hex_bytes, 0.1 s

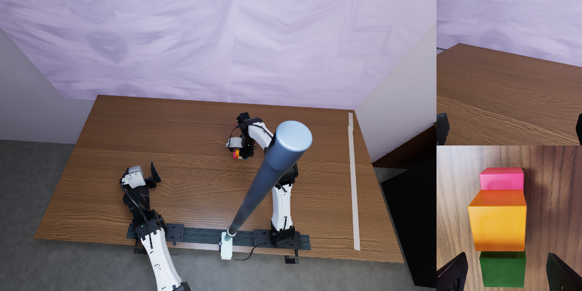R 158 959 497, 0 100 0, 6 0 100, 56. L -300 803 340, -23 11 97, 97 -7 24, 96. Camera 1009, 2 87 49, 100 -2 0

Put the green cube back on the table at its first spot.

8008047FE8008008006DA800800800800800800000
